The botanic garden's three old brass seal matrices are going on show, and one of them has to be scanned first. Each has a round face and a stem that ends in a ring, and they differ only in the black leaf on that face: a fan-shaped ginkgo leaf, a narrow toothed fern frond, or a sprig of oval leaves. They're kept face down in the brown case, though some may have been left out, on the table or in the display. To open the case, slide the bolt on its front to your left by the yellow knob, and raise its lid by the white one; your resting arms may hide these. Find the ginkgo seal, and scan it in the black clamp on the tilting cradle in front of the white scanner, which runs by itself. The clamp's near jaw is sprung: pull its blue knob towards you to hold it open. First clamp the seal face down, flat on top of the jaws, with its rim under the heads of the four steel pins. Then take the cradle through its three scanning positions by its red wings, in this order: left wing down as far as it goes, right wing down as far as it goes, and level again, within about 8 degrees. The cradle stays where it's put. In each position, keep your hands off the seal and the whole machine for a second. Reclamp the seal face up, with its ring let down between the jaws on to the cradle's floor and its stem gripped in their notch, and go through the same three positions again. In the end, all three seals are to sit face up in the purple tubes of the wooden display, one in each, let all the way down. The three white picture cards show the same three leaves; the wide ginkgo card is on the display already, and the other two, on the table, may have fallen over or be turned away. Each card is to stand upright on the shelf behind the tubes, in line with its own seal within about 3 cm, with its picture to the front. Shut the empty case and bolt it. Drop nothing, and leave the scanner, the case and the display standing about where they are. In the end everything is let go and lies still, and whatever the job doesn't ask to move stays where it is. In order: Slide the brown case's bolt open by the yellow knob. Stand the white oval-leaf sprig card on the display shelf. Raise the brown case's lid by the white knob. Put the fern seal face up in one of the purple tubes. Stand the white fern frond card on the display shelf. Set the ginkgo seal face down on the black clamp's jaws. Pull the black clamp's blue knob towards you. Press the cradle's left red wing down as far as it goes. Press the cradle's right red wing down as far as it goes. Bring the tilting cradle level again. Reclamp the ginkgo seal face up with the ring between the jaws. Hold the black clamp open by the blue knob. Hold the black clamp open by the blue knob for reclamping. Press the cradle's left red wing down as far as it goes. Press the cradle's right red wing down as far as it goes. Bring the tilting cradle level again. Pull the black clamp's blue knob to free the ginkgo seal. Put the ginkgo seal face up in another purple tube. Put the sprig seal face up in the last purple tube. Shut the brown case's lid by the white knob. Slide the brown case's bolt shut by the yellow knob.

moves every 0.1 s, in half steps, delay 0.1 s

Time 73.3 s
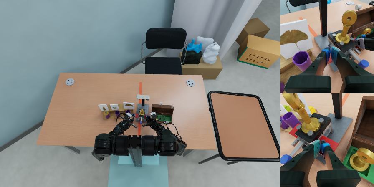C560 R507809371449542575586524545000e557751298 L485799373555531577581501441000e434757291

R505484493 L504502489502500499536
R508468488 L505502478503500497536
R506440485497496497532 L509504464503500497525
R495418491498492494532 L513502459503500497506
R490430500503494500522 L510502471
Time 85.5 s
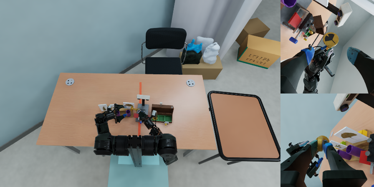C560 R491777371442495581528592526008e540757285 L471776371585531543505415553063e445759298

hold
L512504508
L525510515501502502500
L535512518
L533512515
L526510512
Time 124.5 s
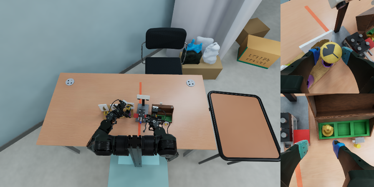C560 R523800365508585552599501483045e542757291 L474789384551558564578500438039e426753303

R518490519490516503500
R517490517493516504500e468506518
R513492515497512503500e469506507
R501498507498508507500
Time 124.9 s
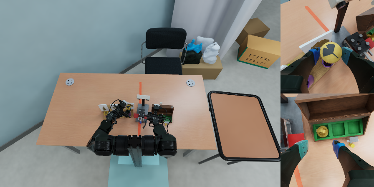C560 R525799367512587547598498478045e539758294 L474789384551558564578500438039e426753303

R505500503499506506500
R504498505501506504500
R504496505501506504500
R504496505501506504500
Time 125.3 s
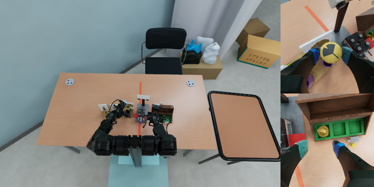C560 R525799367512588546597499478045e538758294 L474789384551558564578500438039e426753303

R504498505500506503500
hold
R501498504
hold
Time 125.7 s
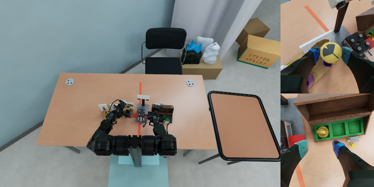C560 R526799368512588546597500476045e537758295 L474789384551558564578500438039e426753303

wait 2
R501514507500506500500 L493508498
R503530513500512500500 L486514496
R505544519500512500500 L486524496
R508550522500508500500e468502518 L489530499
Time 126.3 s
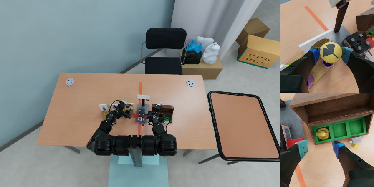C560 R526803370514588546596501471045e535758296 L473790384551557564579500438039e426753302

R508544519e476500517 L496534498
R504538515 L497538497
R505520509497500500460 L497546497
R501508502497500500460 L497546500
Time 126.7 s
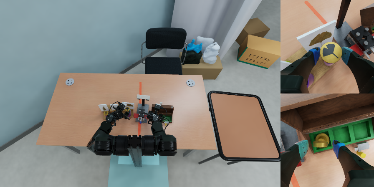C560 R527811373515588544594500467031e532758299 L472798383551557565579500438039e427753302

R500500503500498500469 L498540501
R500500500500498500473 L497530503
R500500500500498500473 L497522503
R500500500502498499473 L497518503
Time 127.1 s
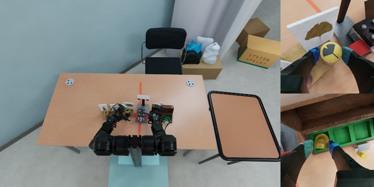C560 R527811373515588544594500467028e531758300 L472804383551557565579500438039e429754303

L498516501
L498518501
L498518501
L498518501
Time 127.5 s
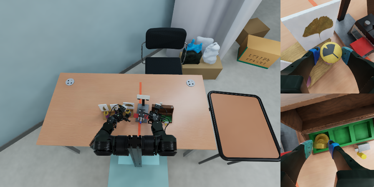C560 R527811373515588544595500468028e531758300 L472807383551557565579500438039e430754304

L497514503
L497512500
L496510498
L496510498
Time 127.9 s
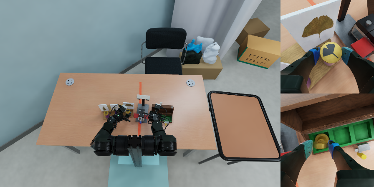C560 R527811374515588545595500468028e531758300 L472807384552556565578500438039e430754305

L496510498
L496510498
L495510497
L495510497
L495510497
L495510497
L495510497
L495510497
L495510497
L495510497
R500482500 L495510497498498504517
R500462500 L495510497498498504517
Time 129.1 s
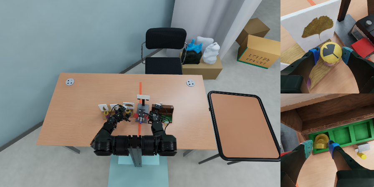C560 R527811373515588544595500468028e532758300 L472807384551556565578500438040e431754305

R497438505506500508490 L496508498497498503515
R494426508509498514490 L504498499
R498448507508500509490 L504498499
R498456507511500517490 L498482491
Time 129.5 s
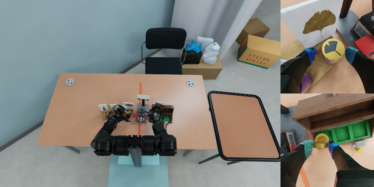C560 R525800373509588546595507469028e534758298 L471809384549558565579501439056e430754305

R492458499513498528490 L490466485
R496456501514498527490 L478450479498498494508
R498460504515500521490 L473442476491494489508
R497466503514500520490 L483452483485492481500
